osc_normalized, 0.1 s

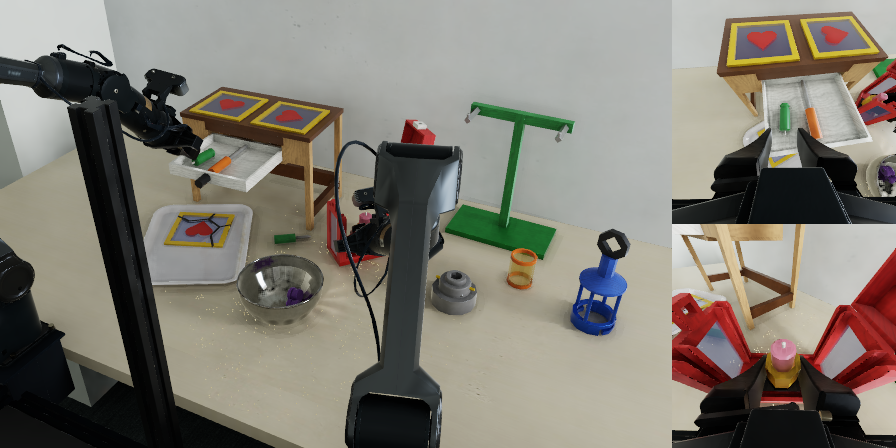R 476 -58 39, 60 65 -47, 73 -68 -1, 38. L 373 251 189, 66 -7 -74, -11 -99 -1, 33. Camera -442 -448 706, 75 37 -54, 44 -90 0

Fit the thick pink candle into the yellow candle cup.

[0.001, 0.004, -0.011, 0.000, 0.000, 0.000, 1.00, 0.000, 0.000, 0.000, 0.000, 0.000, 0.000, 0.31]
